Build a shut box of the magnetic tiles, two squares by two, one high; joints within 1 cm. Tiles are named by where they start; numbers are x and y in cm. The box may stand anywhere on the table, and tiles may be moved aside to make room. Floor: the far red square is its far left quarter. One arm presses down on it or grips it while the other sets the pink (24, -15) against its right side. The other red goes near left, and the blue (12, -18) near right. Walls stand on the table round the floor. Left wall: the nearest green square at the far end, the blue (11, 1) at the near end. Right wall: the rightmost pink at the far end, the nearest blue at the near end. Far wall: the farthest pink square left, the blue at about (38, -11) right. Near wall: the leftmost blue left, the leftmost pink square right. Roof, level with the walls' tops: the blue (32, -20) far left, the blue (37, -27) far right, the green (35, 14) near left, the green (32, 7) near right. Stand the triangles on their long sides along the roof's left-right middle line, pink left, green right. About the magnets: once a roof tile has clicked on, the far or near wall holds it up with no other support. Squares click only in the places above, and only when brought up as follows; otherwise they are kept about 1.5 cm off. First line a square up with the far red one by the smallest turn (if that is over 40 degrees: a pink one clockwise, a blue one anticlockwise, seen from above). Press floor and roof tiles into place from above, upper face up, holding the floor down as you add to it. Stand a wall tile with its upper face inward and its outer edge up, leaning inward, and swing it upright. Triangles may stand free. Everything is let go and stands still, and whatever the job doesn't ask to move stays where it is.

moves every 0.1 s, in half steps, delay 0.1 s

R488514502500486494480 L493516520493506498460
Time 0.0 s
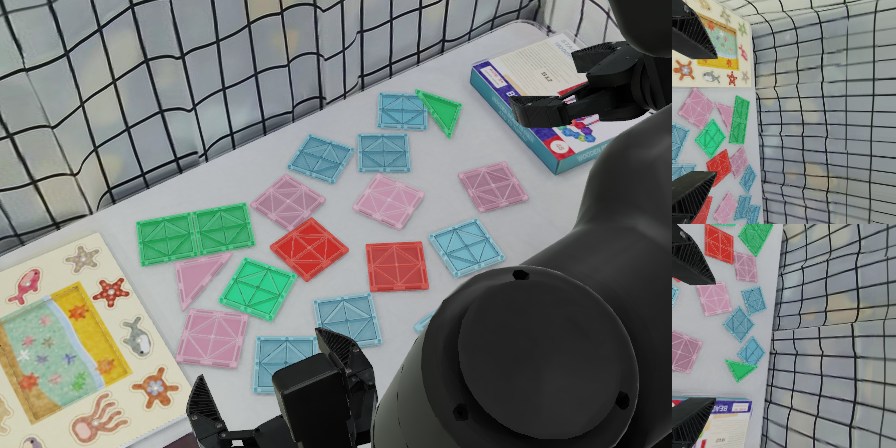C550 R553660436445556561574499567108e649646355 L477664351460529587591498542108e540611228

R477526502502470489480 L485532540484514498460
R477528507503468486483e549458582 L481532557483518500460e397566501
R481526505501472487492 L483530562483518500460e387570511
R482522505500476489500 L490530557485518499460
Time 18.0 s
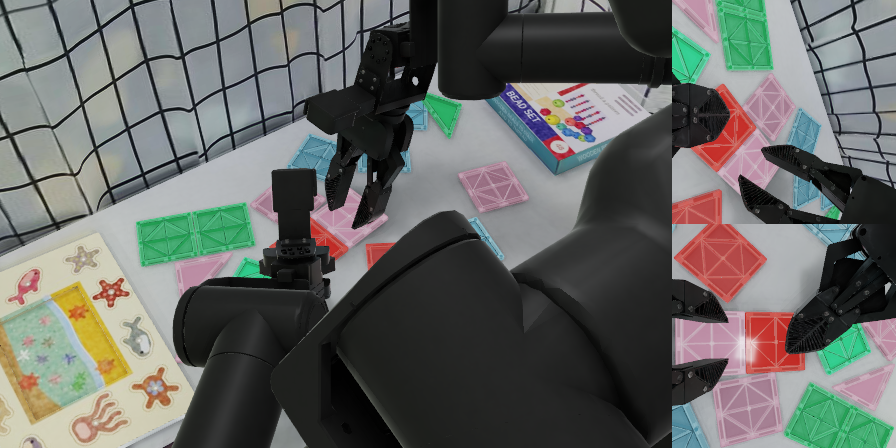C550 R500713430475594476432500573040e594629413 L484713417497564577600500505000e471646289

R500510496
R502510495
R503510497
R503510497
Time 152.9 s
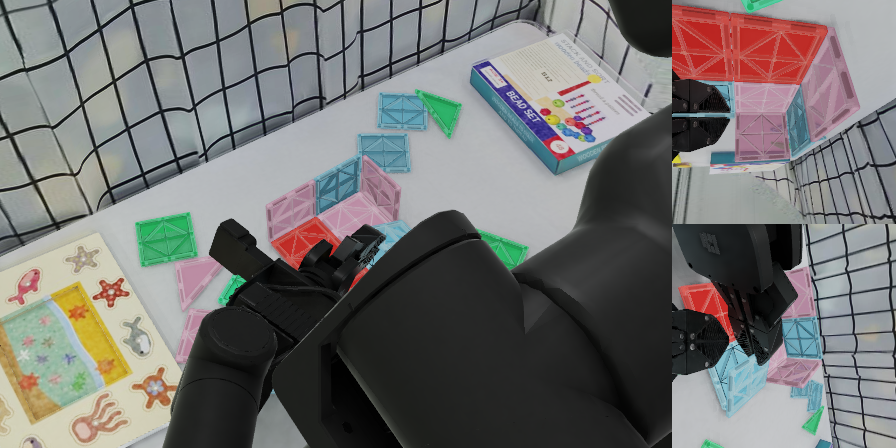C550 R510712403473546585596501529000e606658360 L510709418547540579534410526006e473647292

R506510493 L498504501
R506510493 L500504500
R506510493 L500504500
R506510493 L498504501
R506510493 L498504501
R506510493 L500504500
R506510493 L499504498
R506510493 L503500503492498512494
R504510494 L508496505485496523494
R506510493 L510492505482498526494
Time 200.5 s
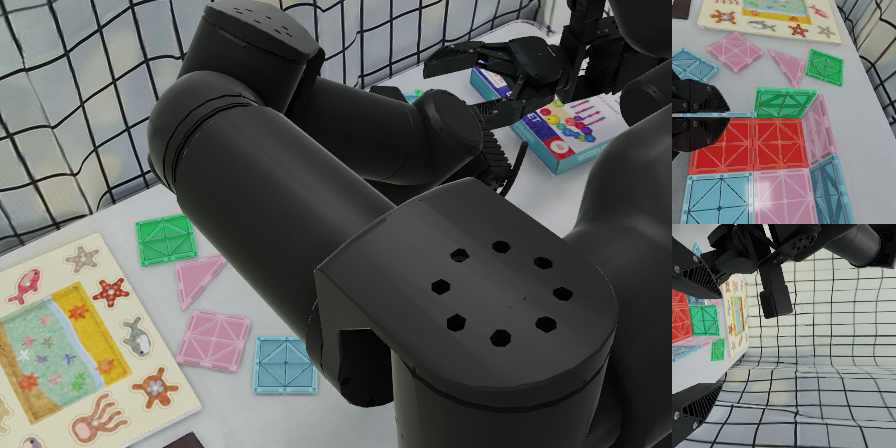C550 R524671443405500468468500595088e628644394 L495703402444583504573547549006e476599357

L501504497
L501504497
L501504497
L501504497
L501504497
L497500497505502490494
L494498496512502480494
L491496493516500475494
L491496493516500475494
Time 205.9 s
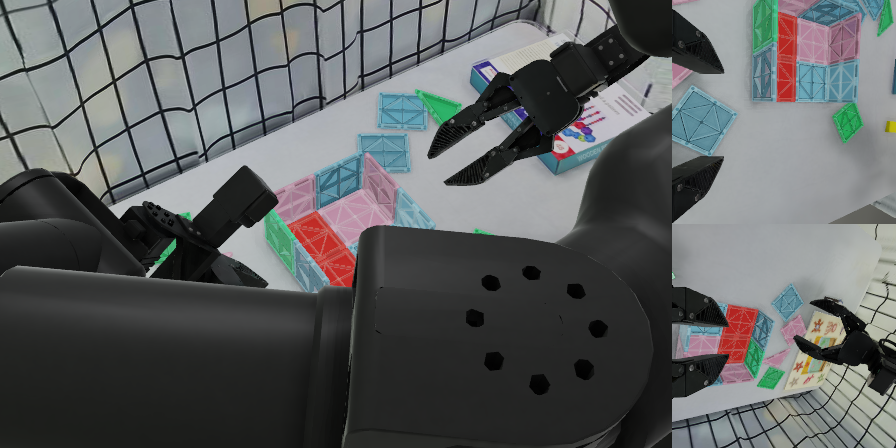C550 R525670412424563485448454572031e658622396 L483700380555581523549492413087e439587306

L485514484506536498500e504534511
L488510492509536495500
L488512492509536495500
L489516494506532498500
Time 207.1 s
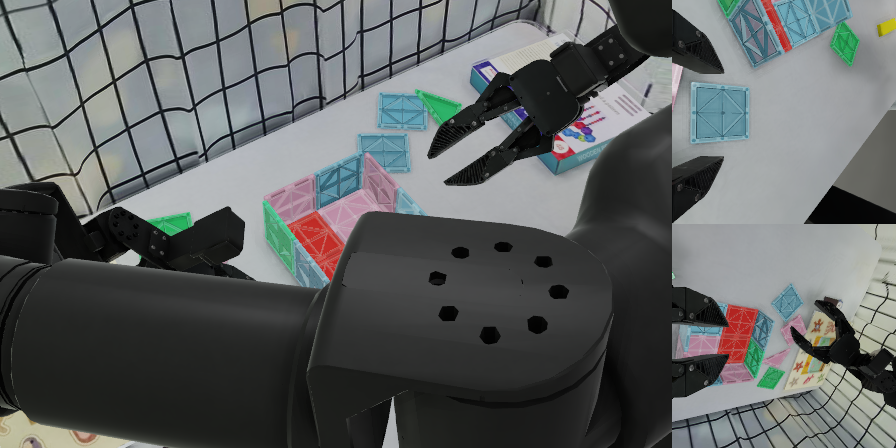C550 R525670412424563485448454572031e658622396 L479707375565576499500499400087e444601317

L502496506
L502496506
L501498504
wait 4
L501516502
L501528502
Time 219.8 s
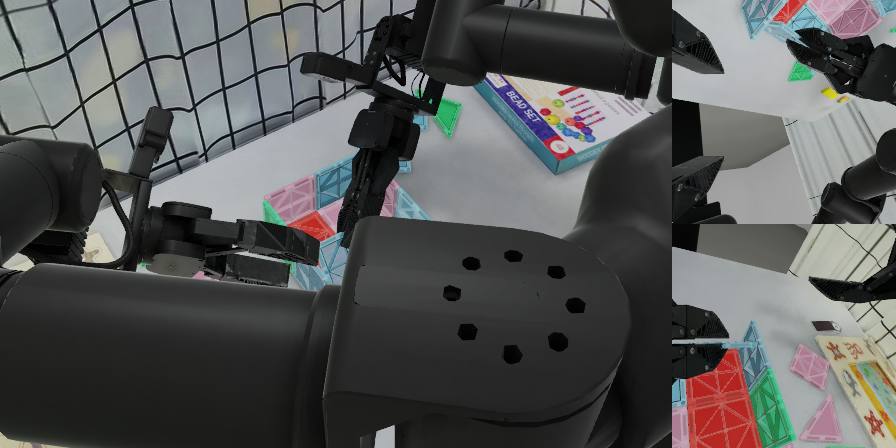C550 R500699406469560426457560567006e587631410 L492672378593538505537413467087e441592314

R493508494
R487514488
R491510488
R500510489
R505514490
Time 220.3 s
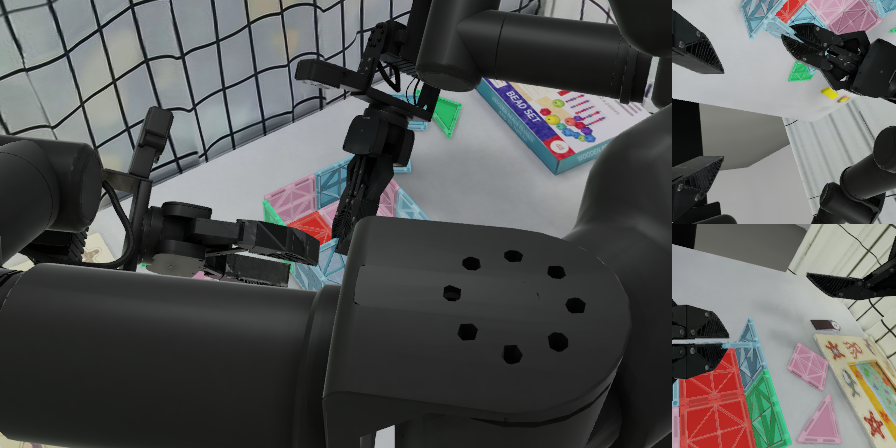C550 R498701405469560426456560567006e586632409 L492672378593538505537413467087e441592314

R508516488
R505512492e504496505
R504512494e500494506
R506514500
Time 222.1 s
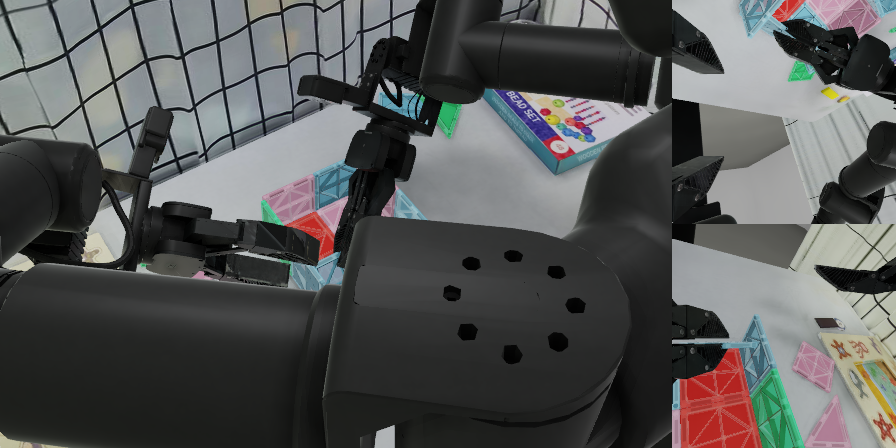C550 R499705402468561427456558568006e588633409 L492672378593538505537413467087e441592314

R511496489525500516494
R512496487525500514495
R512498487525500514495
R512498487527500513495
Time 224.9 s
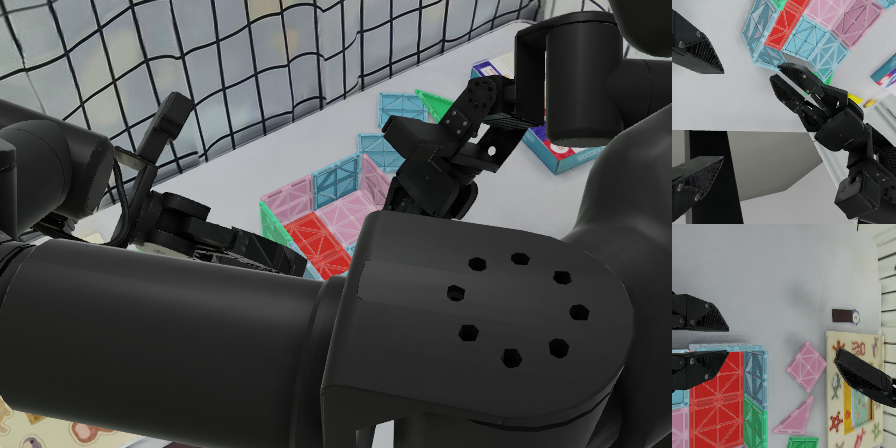C550 R506699398444577468446496584021e624638404 L487678379585553492542425449087e443591318

R509446495533492519509 L474526504517528521500
R502448489531492520509 L474524506517528521500
R497450482531490518506 L474526506517528521500
R497450482532492518500 L476526505519528521500
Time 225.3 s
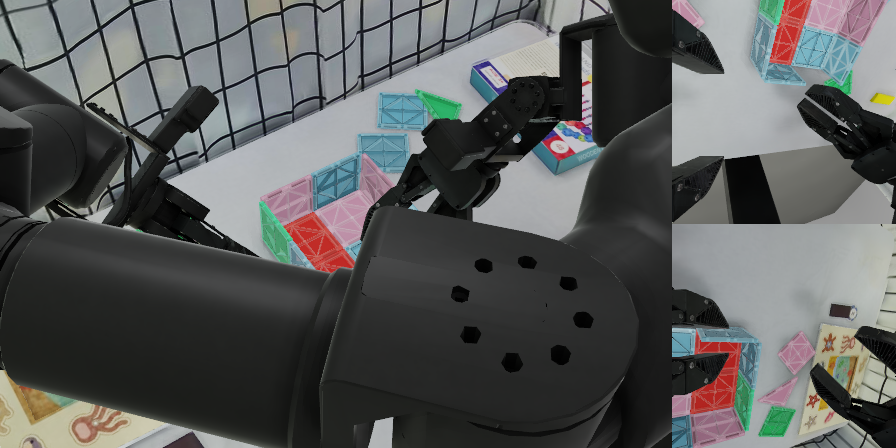C550 R507691399437575482445473579027e633635404 L482683379575565485541437434087e444589321

R494448479531492520500 L476526505519528521500e501500502
R493450475531490520500 L475524503517528521500
R493452475531492518500 L481522505517526521500
R491450471531492518500 L478524504517528521500
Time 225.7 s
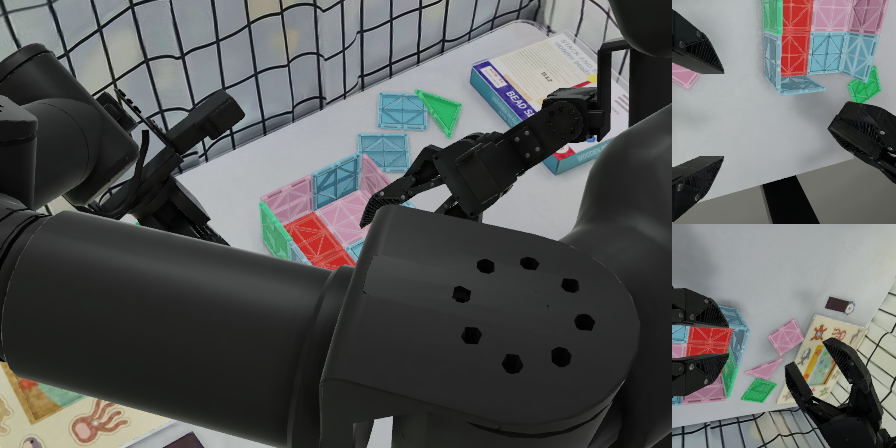C550 R506680397427568497447446565029e638632404 L476689380557579480534455418087e444588322

R490450474531492518500 L478524504517528521500
R491452476531492518500 L476526505517528521500
R494470483517494511500 L477524502516528520500
R496488489503496503500 L477524502516528520500
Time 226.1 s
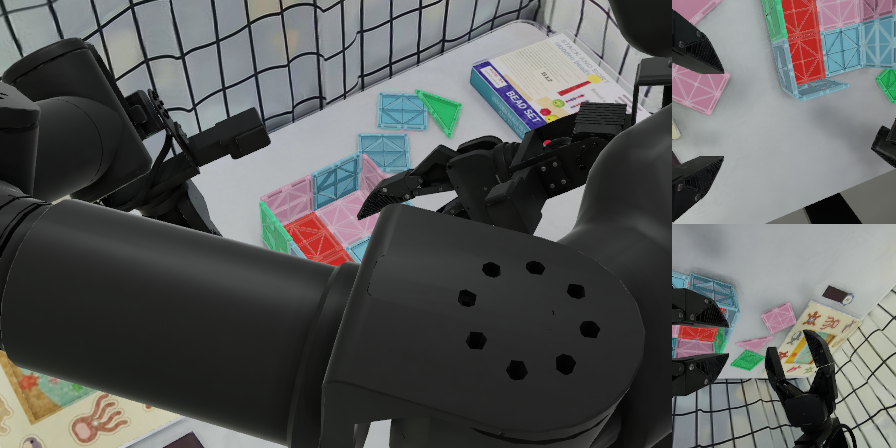C550 R505672393420560507452429551029e639631404 L471694381542589481524469408087e444587323

R496490500 L475524503517528521500
R496490500 L477524502517528521500
R496490500 L479524502517528521500e497502493
R496490500 L479526502514528520500e496504491
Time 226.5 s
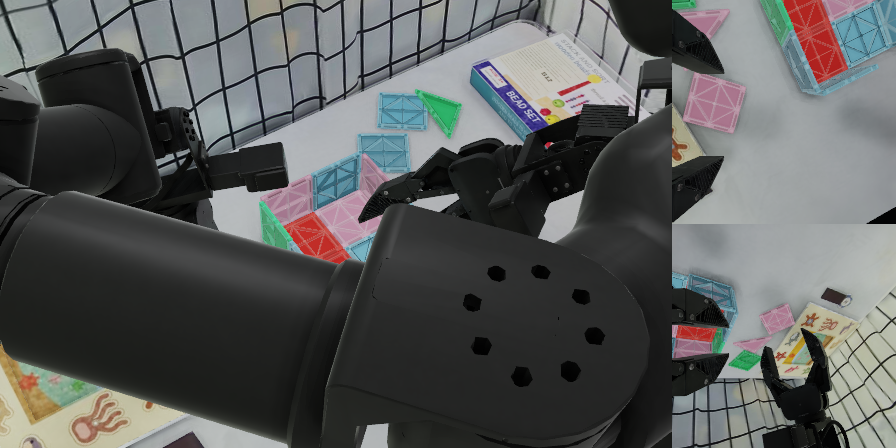C550 R505672392420559507451428549029e639631404 L465700383522597487507485401087e444585323

R496492500 L482526503513526518500
R498496501 L487522501512522515500
L490518497509518513500
L493508498505510507500
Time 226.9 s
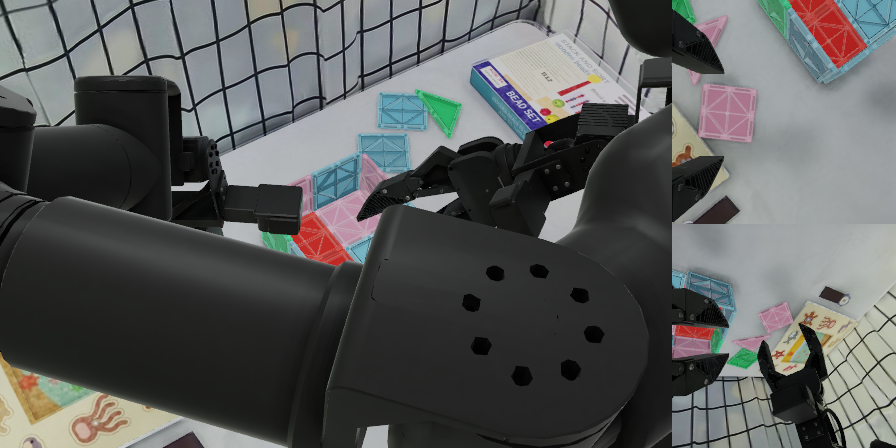C550 R505671392419559507451427549029e639631404 L462705383508600495491495401087e444585322

L497508497501506504500
L494512502504506505500
L496514500505508507500
L499516496505508507500
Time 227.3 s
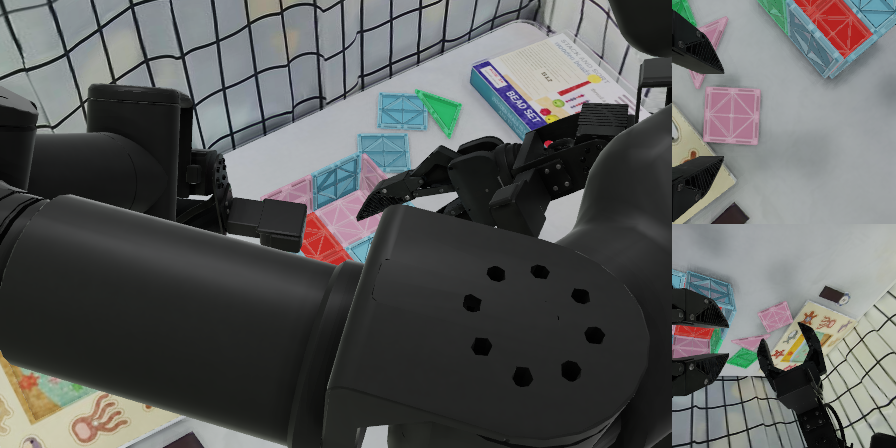C550 R505671392419558507452427549029e639631404 L460707384503600498486498401087e444585322

L499516496504508505500
L500512496
L501506497
hold
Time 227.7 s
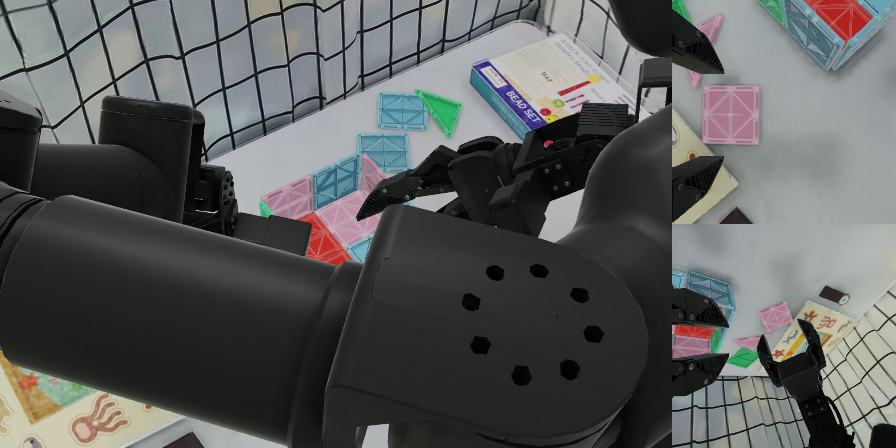C550 R505671392419558507452427549029e639631404 L460709383501600500482500402087e444586322

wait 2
L500516500
L500530500
L501532497
L500526496
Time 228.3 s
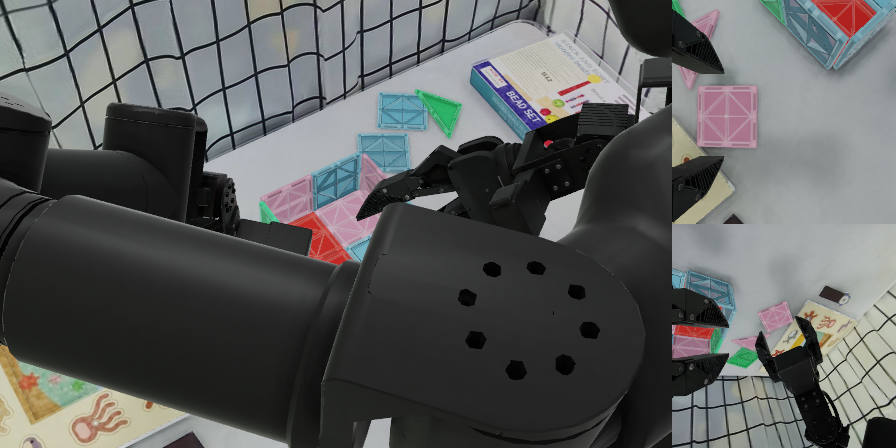C550 R505671392419558507452427549029e639631404 L460712384501600500482500402087e444588323

L499514498
L499512498
L500514500
L500516500
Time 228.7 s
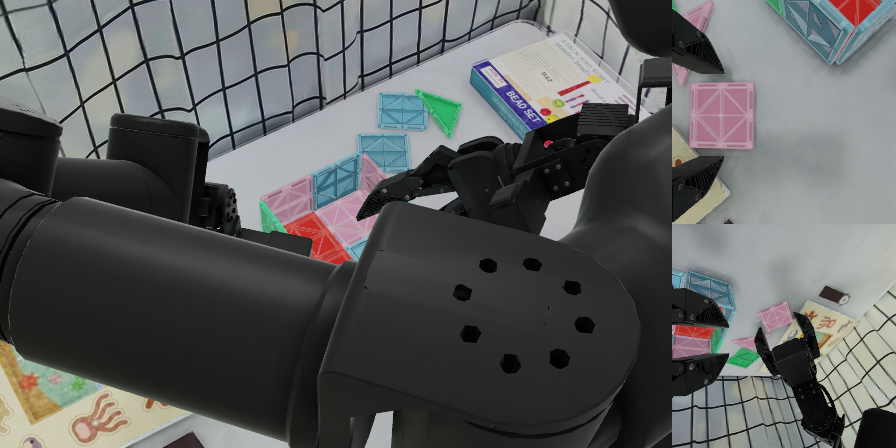C550 R505671392419558507452427549029e639631404 L460715384501600500482500402087e445590324

L500516500
L500516500
L500512500
L500506500
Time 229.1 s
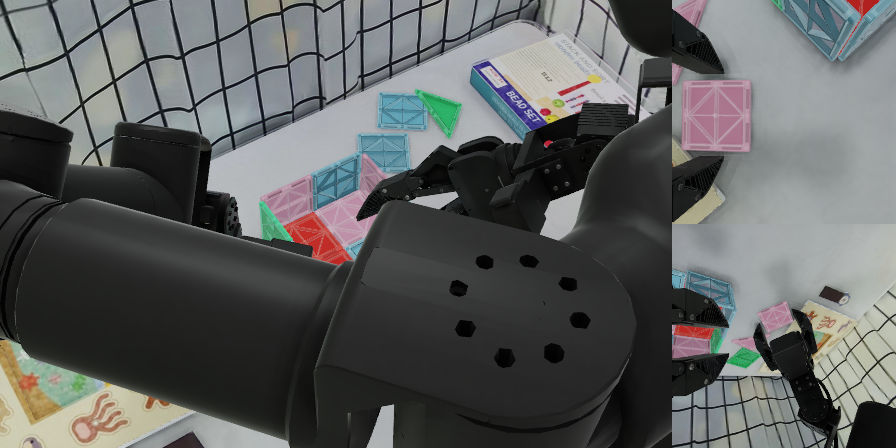C550 R505671392419558507452427549029e639631404 L460719384501600500482500402087e446592325

hold
L500500500501500502479
L500500500501500502479
L502500499500500500482
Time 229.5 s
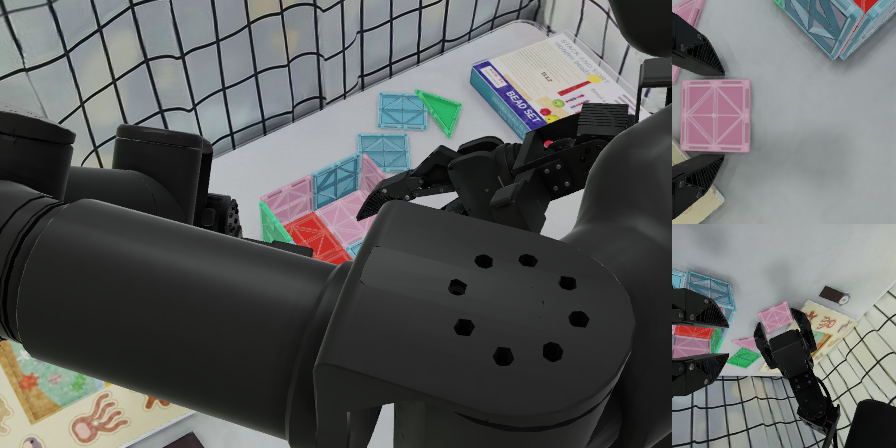C550 R505671392419558507452427549029e639631404 L460719384500600500482500402079e446592325

L498496501500500500492
L497498499500500500492
L497498499500500500492
hold
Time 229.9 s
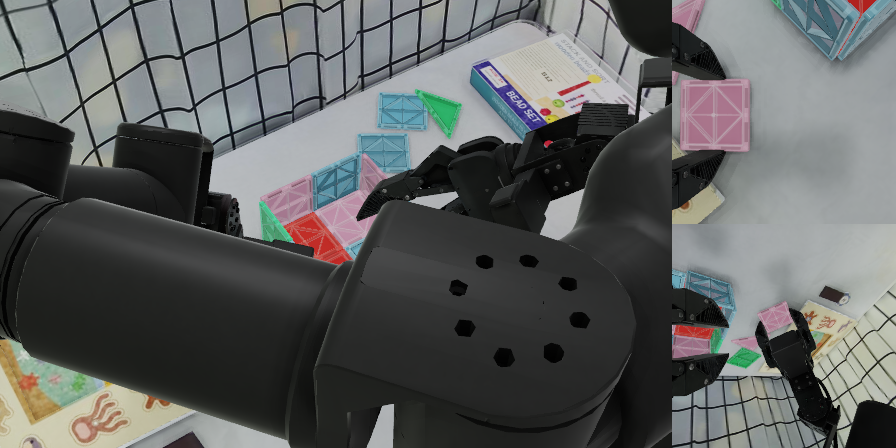C550 R505671392419558507452427549029e639631404 L460719384500600500481500402074e446592325

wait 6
L502478499499502496490
L504456499497504493490
L513440501495506481490
L527434503492510473490
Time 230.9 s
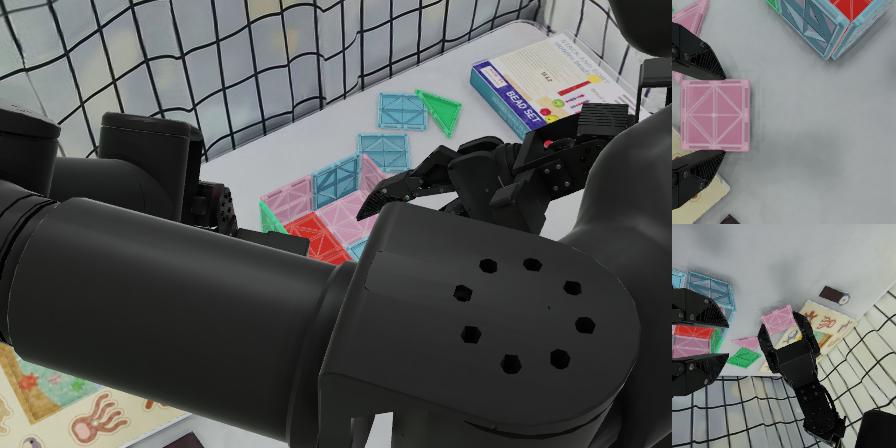C550 R505671392419558507452427549029e639631404 L460715383503600498480499402074e445590324

L528436506491510471490
L536440505493510471490
L539444502493510471490
L543444501490510469490
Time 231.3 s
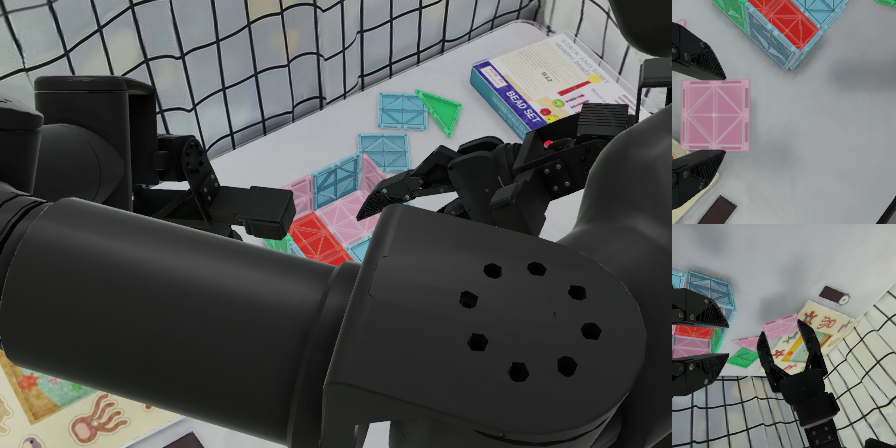C550 R505671392419558507452427549029e639631404 L469701381526596489471497404074e444587322

R488498479504494500500 L543446501490512469490e505522507
R478494459510488498500 L545450500491512471490e505526507
R483498466506490498500 L529472504497504482490
R481498469506490498500 L522478502497504486490
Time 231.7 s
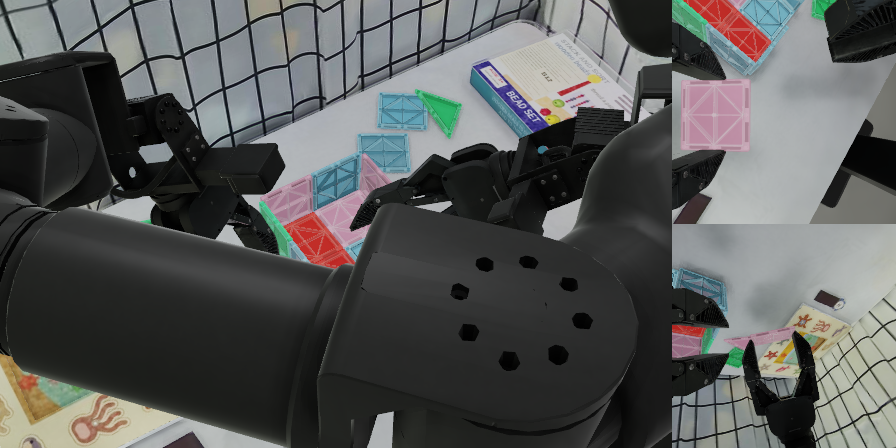C550 R502670388419559505449426544029e636633404 L477690380543588480463497407074e445590324

R480498465509490496500 L525474499496506484490
R479496461508490499500 L524474501496506484490
R483498468506490500500 L520480501498504488490
R490500480504494499500 L513488501497502493490
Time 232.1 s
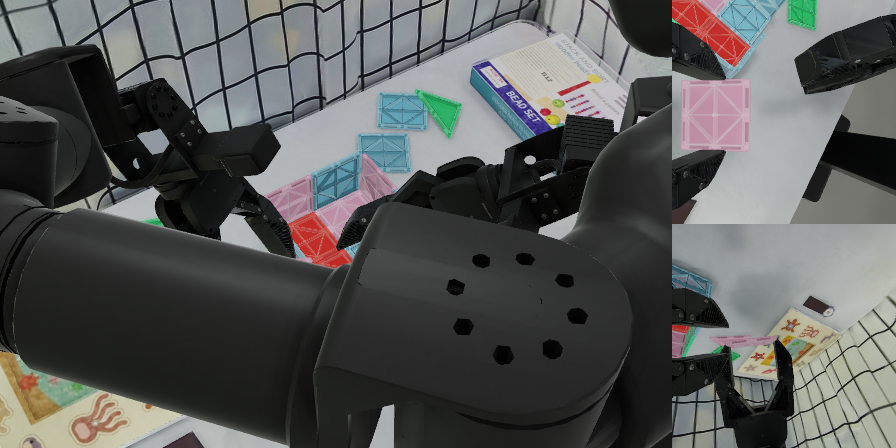C550 R499669381419559503446424536029e630635405 L481686380551583476459498409074e446592325

R490500485504494499500 L513488501497502493490
R491500487504496499500 L513488501499502492490
R491500487504496499500 L511488502500502494490
R492500486504496499500 L511490502498502494490
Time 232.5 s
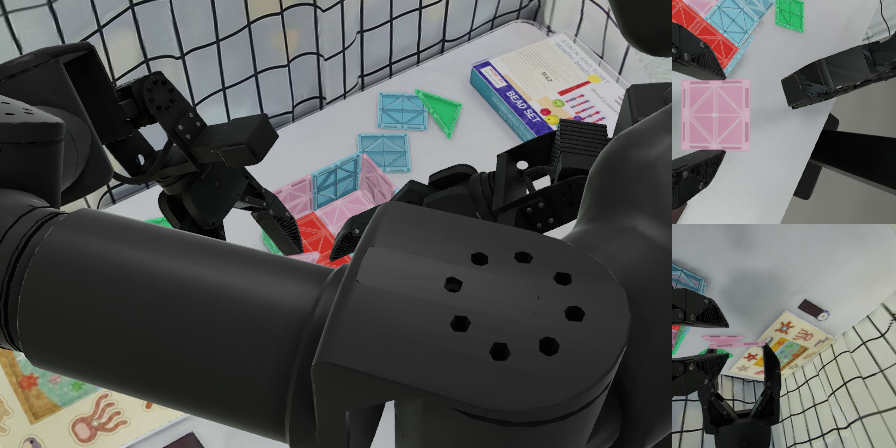C550 R497669378420560502444424532029e627636405 L483683380554580474458499409074e446593326

R493500488 L511488502497504493490
R493500488504496499500 L511490502499504492490
R494500490 L510492503
R495500498 L507496502
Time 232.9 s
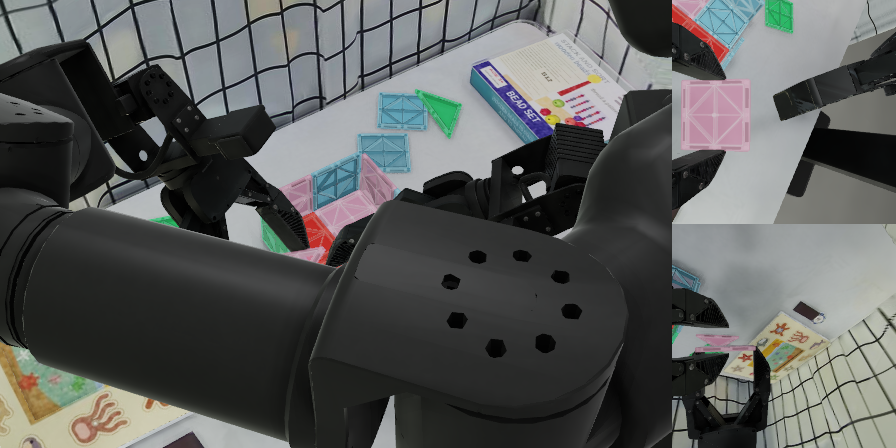C550 R496669375420560501443424529029e624637405 L485681379557577471456499410074e447594327

L505498502
L501498504
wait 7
R482512498
R463524499501500502500
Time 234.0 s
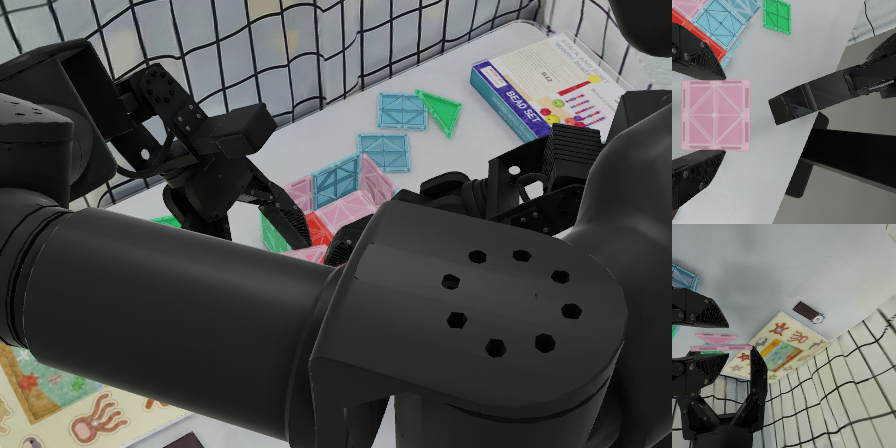C550 R495669375420561501442424529029e623637405 L486681380557577471456500410074e447594327

R455530500
R456530502
R471516503501500502471
R488502502501500502471
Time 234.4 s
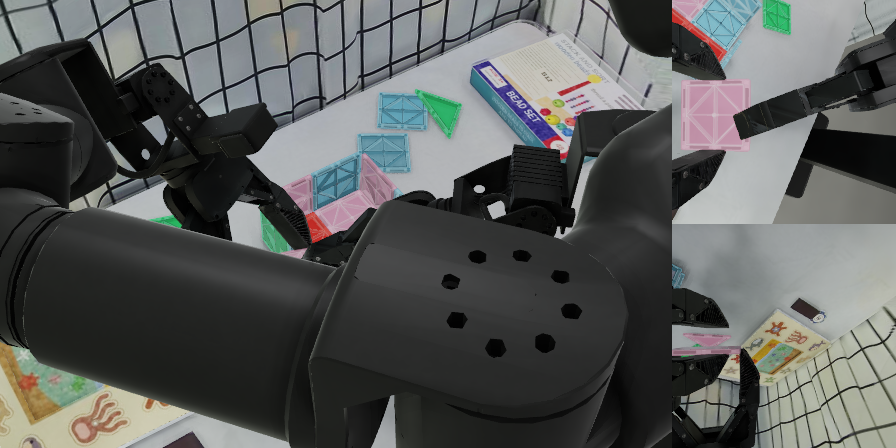C550 R488675374420560501442423528029e617640404 L486681380557577471456500410074e447594327

R499498503501500502479
R503502501500500500495
R503502501500500500495
R502502499500500500495
L499500498500500500514
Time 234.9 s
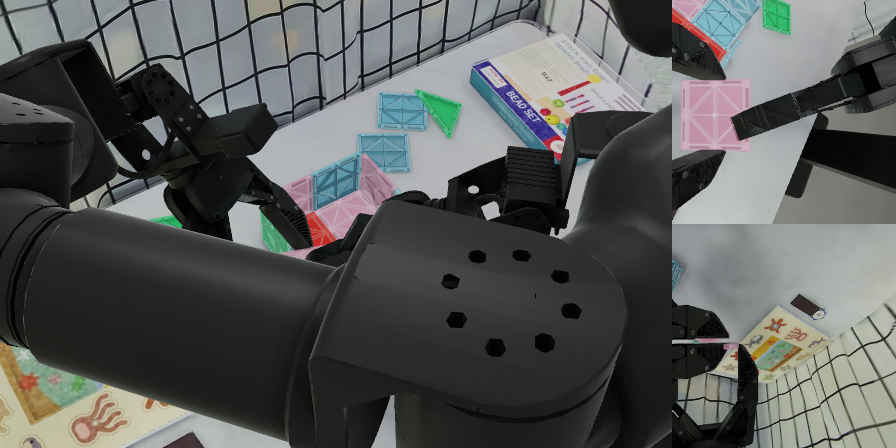C550 R486675375419559501444422528006e616640404 L486681380558577471456500410074e447594327

L499500498500500500514
L497500499500500500512
L500500500500500500506
hold
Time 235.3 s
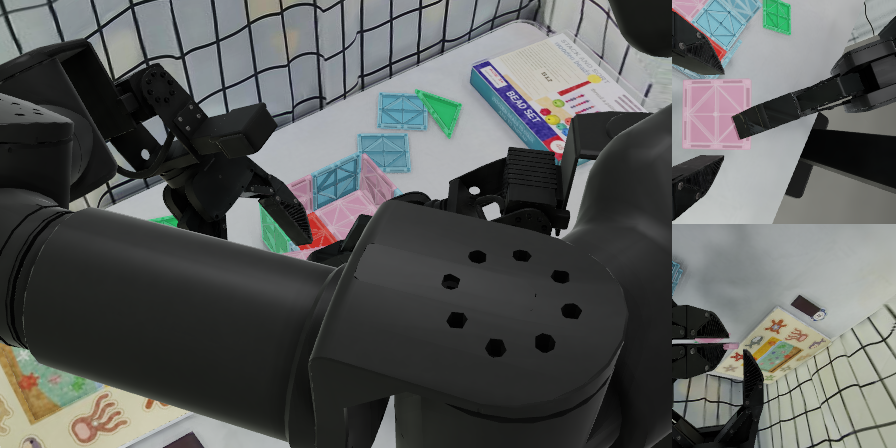C550 R487675375419559501443422528006e617640404 L486681380558577472456500410086e447594327

hold
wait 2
L485480506
L469460514
R504500511493502492495 L452456497
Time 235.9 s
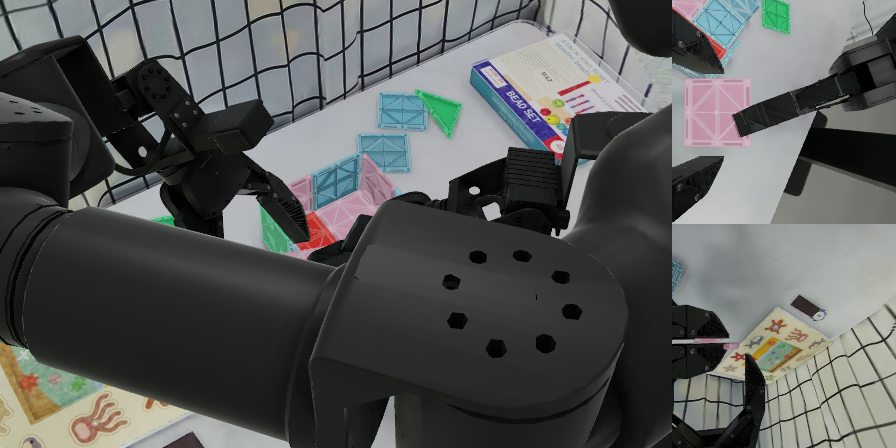C550 R487675375419559501443422528006e617640404 L484678380558576471455499410087e447593326

R511502524485506484495 L447466473
R508492533485508484495 L449474462
R508492533485508484495 L462490450
R509492535485508482495 L466502440
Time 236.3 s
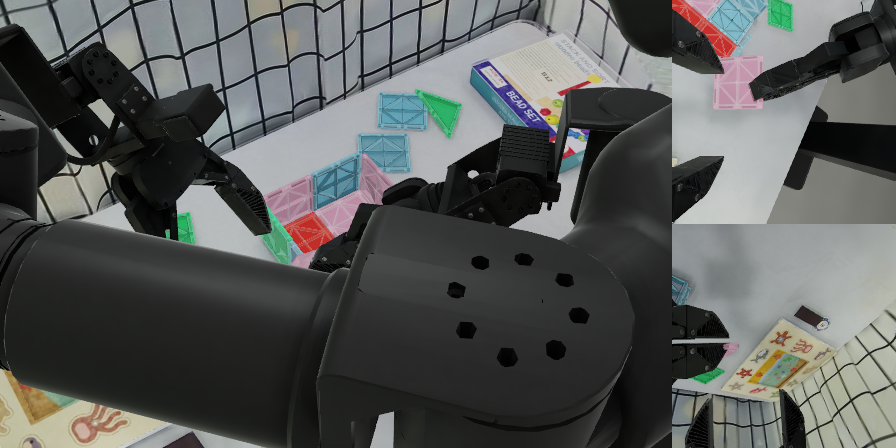C550 R489677377426567498437431536006e616639405 L475672376558577472456500410087e444591322

R506490532486508486495 L471508442
R505490536485508484495 L477506451
R514496542481510477495 L479508452
R511494551478512476495 L486506469
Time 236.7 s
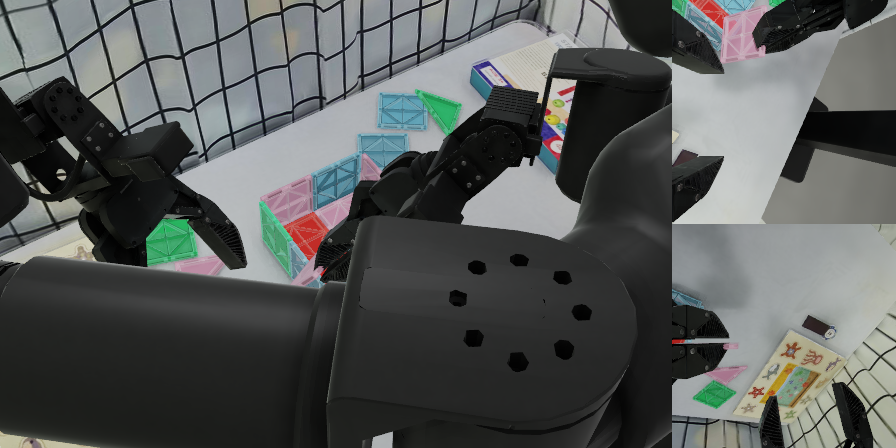C550 R493678383437578491429448548006e614637407 L469673364558577472456500410087e441590313

R510492550478512476495 L496502489
R511494551478512476495
R510492550478512476495
R513494551477512474495
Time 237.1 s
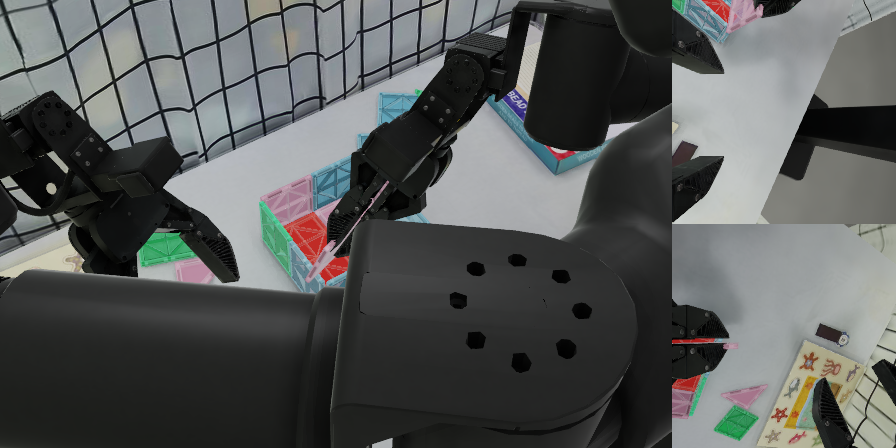C550 R497679391452586481425472560006e609634411 L468673362558577472456500410087e440590311

R512494549477512474495
R512496549480514476495
R512496547480512476495
R513498544477510474495
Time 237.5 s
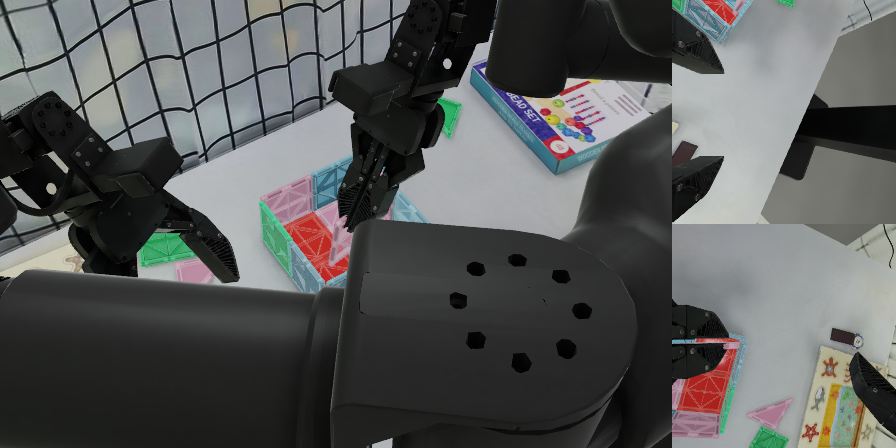C550 R500679398466589471427494568006e604631414 L468673362558577472456500410087e440590311

R512502549477512474495
R511506545477512474495
R512510543477512474495
R510518537477512474495
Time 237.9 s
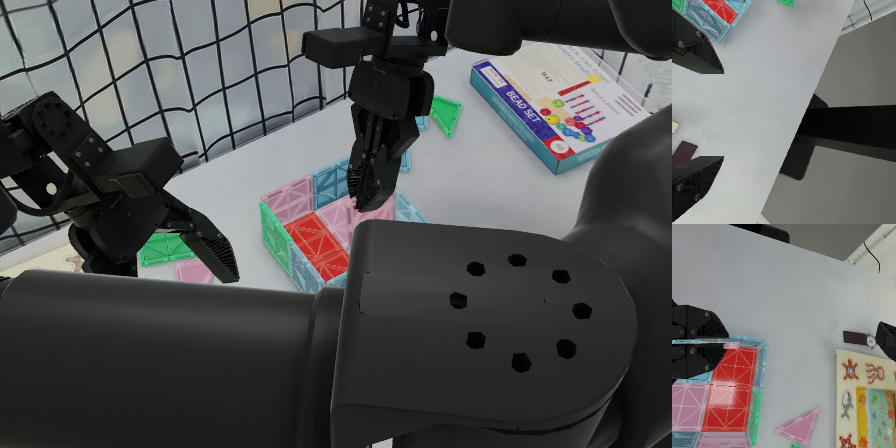C550 R505681407482588455435523572006e596625417 L468674362558577472456500410087e440590311

R510524532477512474495e452460514
R507530525477510473495e444460511
R507534529480510471495
R501536515482508477495
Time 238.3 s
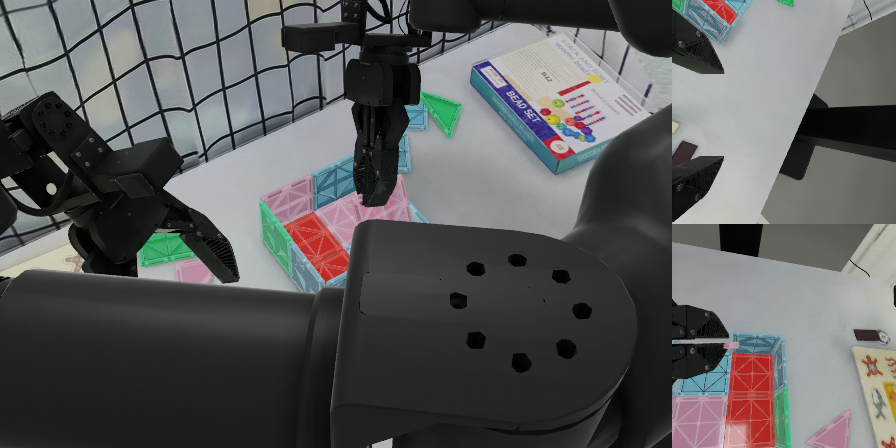C550 R507687412495581441447547570006e587620418 L468674362558577472456500410087e440590311

R500534504487508483495
R499528503489506487495e453480488
R498516501493502492495e467476498
R500512511
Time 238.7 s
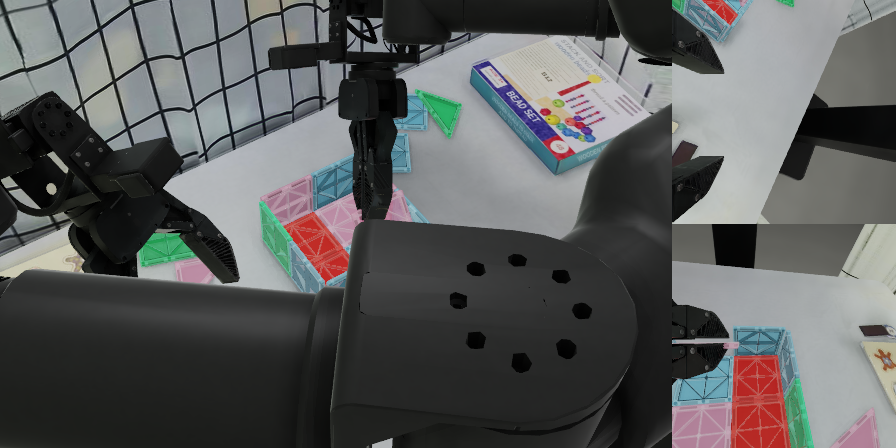C550 R507693412500574433456560567006e577618415 L468674362558577472456500410087e440590311

R498510505
R498514501
R500514500
R502516499e494492502
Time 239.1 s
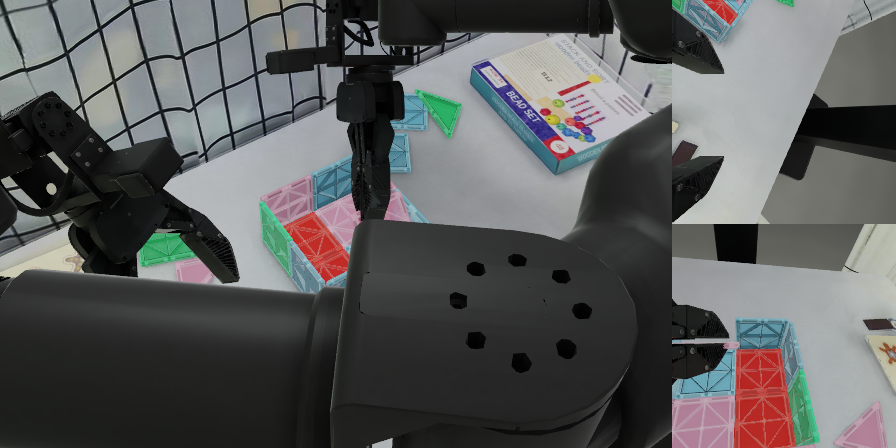C550 R507696414501575434457560567006e574616415 L468674362558577472456500410087e440590311

R500514500e493490503
R500510506
R497502503
hold
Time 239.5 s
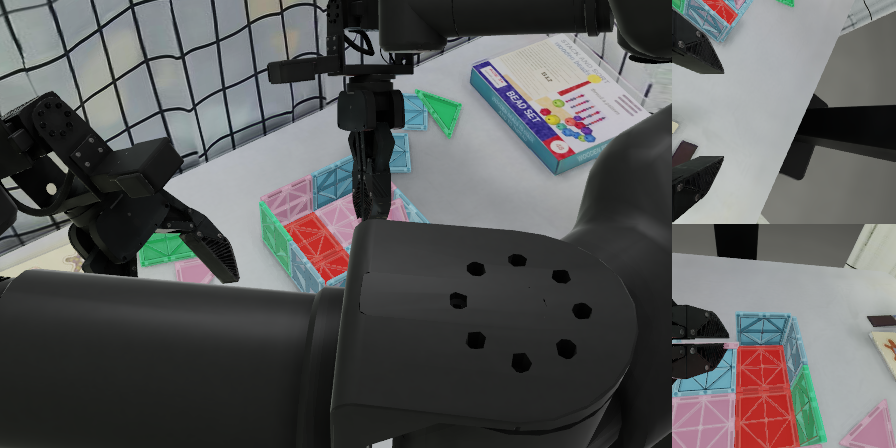C550 R507699413502575434457560567006e573616414 L468674362558577472456500410087e440590311

hold
hold
R497508499
R497516497
R500514496
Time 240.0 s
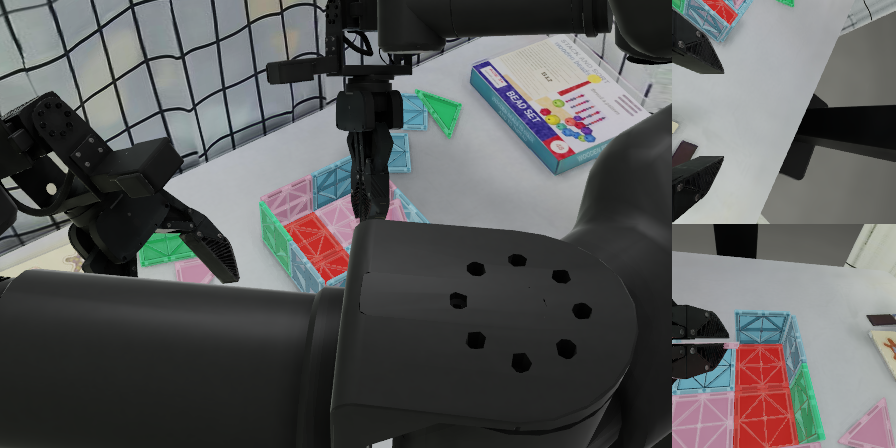C550 R507699414501575434457560567006e572616414 L468674362558577472456500410087e440590311

R510512498501498497495
R513508501502496495495
R511506500
R505502496
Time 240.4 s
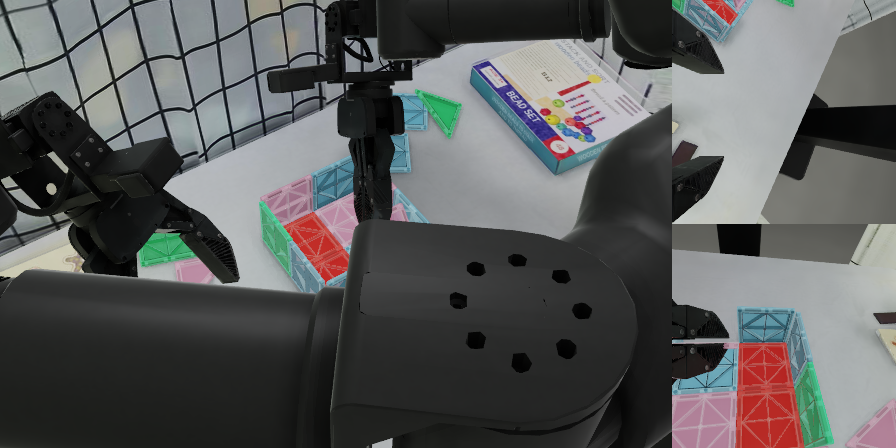C550 R508701413504575434457560567006e571616413 L468674362558577472456500410087e440590311

R506500493e512488515
R509502490e522490517
R515502494501502502495
R509500495
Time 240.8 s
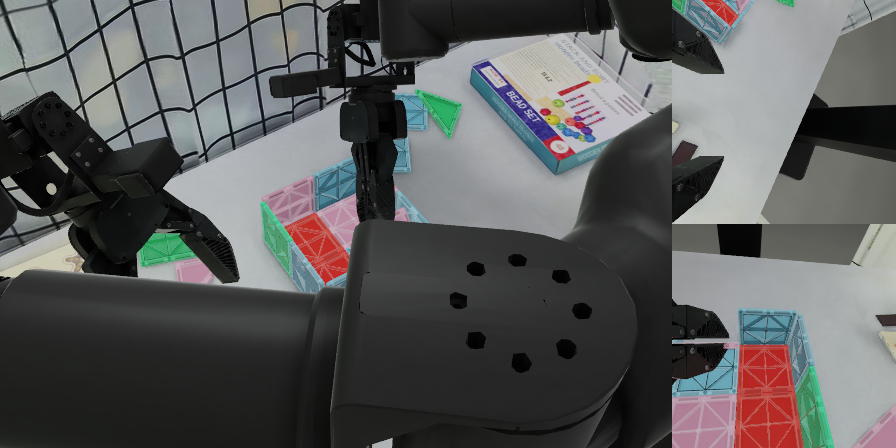C550 R509702412503576435457560567006e573615415 L468674362558577472456500410087e440590311

R507500495
hold
hold
hold
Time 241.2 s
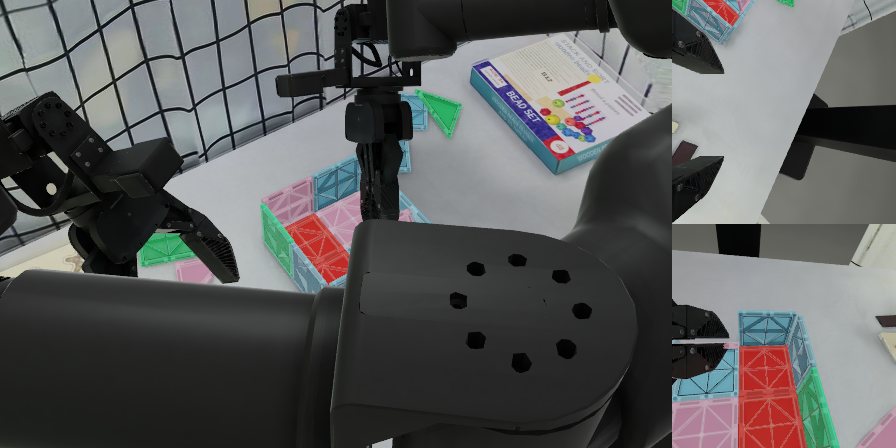C550 R510702411502575434457560567006e576616416 L468674362558577472456500410087e440590311

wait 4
R501500497
R504500494
R505506496499500503495
R505510496497502503495
R504510499
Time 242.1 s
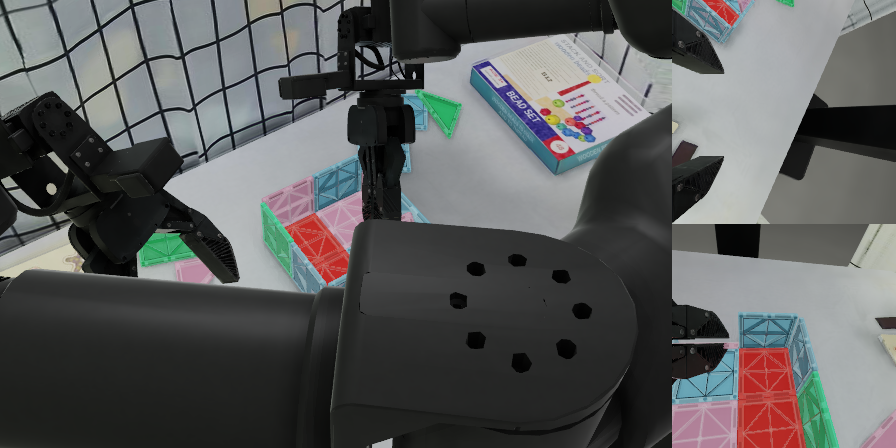C550 R511702410501575434456560567006e577616416 L468674362558577472456500410087e440590311

R502510499
R500510500
R500508500
R501504502
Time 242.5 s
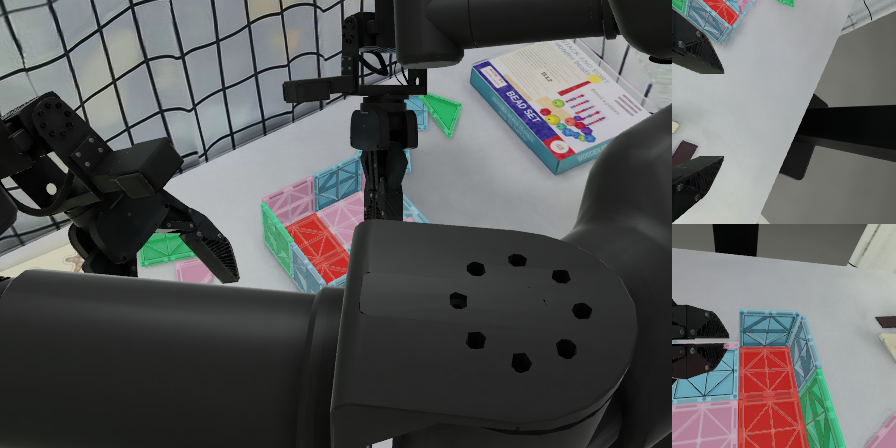C550 R511704410500574433457561567006e578617416 L468674362558577472456500410087e440590311

hold
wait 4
R503498497512502508495
R505494492521502516495
R510492488524500517495
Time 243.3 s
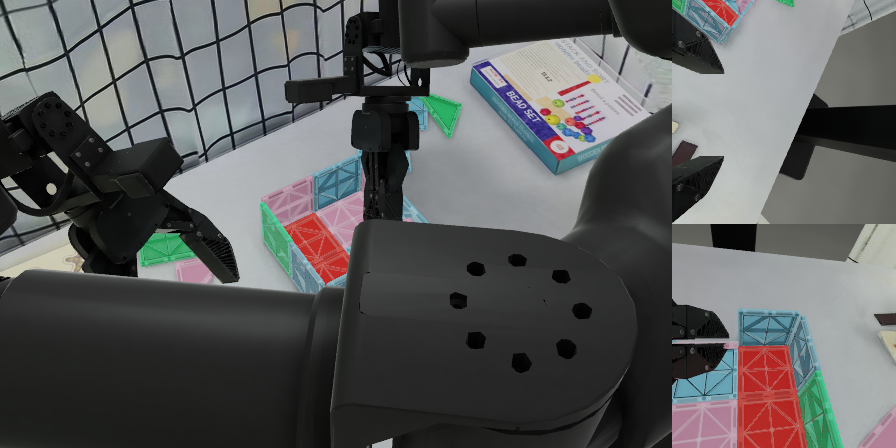C550 R511704410496577437455555570006e582617418 L468674362558577472456500410087e440590311

R512492487525500516495
R514494486525500516495
R514494486525500516495
R513496484525500516495
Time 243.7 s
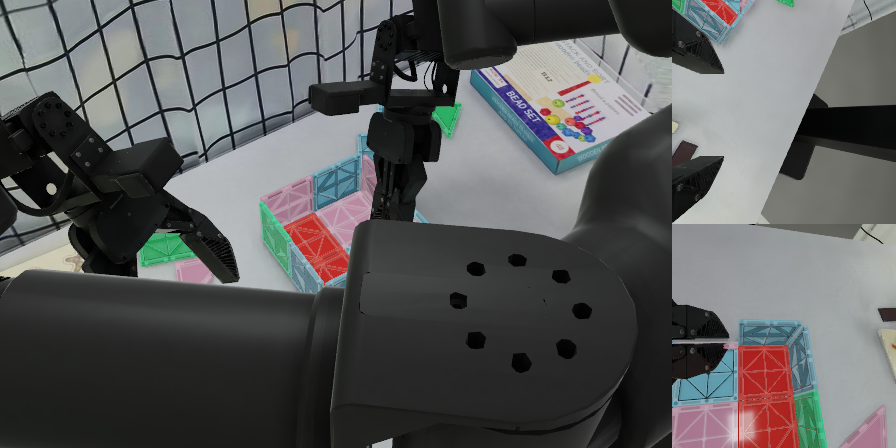C550 R512702408487586450450538578006e596618421 L468674362558577472456500410087e440590311

R513498484525498516495
R514498486523498515495
R514500486520500512495
R511500489514500508495
